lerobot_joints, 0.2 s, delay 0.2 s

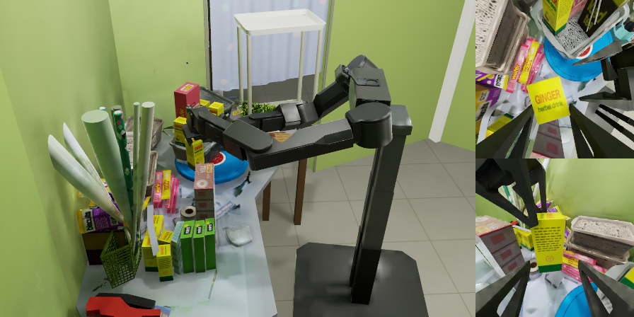R joints -38 20 43 -77 -39 9 15, 591 -25 212, 72 67 -16, 68 -73 0, 72. L joints 78 -15 -73 51 76 -24 -70, 623 45 266, 20 -36 -91, -84 -54 4, 51. Camera 230 1564 1254, 12 -82 -56, -99 -15 0
{"right_j1.pos": -37.9, "right_j2.pos": 20.0, "right_j3.pos": 42.6, "right_j4.pos": -77.1, "right_j5.pos": -39.2, "right_j6.pos": 9.5, "right_j7.pos": 14.7, "right_grip.pos": 72, "left_j1.pos": 78.0, "left_j2.pos": -14.9, "left_j3.pos": -72.9, "left_j4.pos": 50.6, "left_j5.pos": 75.6, "left_j6.pos": -23.9, "left_j7.pos": -69.9, "left_grip.pos": 51}

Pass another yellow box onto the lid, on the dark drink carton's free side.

{"right_j1.pos": -39.5, "right_j2.pos": 19.7, "right_j3.pos": 43.4, "right_j4.pos": -74.7, "right_j5.pos": -39.9, "right_j6.pos": 12.1, "right_j7.pos": 14.5, "right_grip.pos": 73, "left_j1.pos": 79.8, "left_j2.pos": -13.7, "left_j3.pos": -74.3, "left_j4.pos": 48.9, "left_j5.pos": 76.5, "left_j6.pos": -27.0, "left_j7.pos": -69.2, "left_grip.pos": 44}
